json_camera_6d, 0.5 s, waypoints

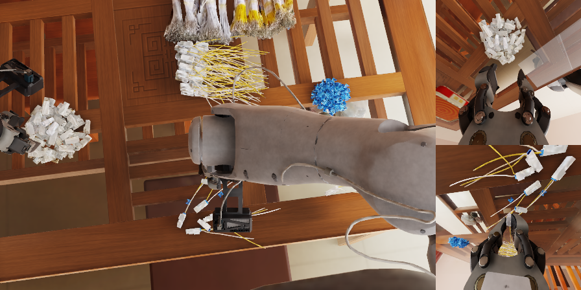R 10 63 957, 0 29 96, -100 1 0, 9. L -358 -12 888, 12 12 99, 83 53 -16, 40. Camera 979, 0 -29 -96
{"right": {"position": [0.010, 0.063, 0.957], "rotation": [0.014, 0.956, -0.292, -1.000, 0.014, -0.002], "gripper": 0.009}, "left": {"position": [-0.358, -0.012, 0.888], "rotation": [0.539, -0.842, 0.038, 0.834, 0.527, -0.164], "gripper": 0.040}}

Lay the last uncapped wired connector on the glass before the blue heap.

{"right": {"position": [0.066, 0.047, 0.944], "rotation": [-0.178, 0.940, -0.292, -0.984, -0.170, 0.053], "gripper": 0.000}, "left": {"position": [-0.358, -0.012, 0.888], "rotation": [0.538, -0.842, 0.039, 0.834, 0.526, -0.164], "gripper": 0.040}}
